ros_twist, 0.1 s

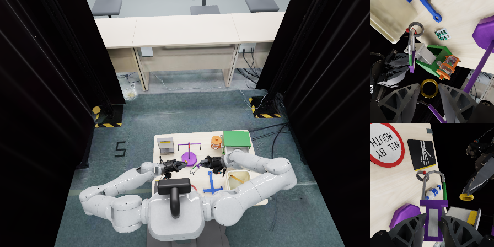R 333 -157 200, 16 81 -57, 24 53 81, 21. L 342 -47 214, 32 -88 -35, 69 47 -56, 25. Camera -155 -43 1414, 56 -1 -83, -5 -100 -2

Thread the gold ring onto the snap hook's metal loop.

right_twist: {linear: {x: 0.000, y: 0.000, z: 0.000}, angular: {x: 0.00, y: 0.00, z: 0.00}}
right_gripper: {position: 0.000}
left_twist: {linear: {x: -0.078, y: -0.038, z: 0.010}, angular: {x: -0.29, y: -0.43, z: 0.00}}
left_gripper: {position: 0.000}
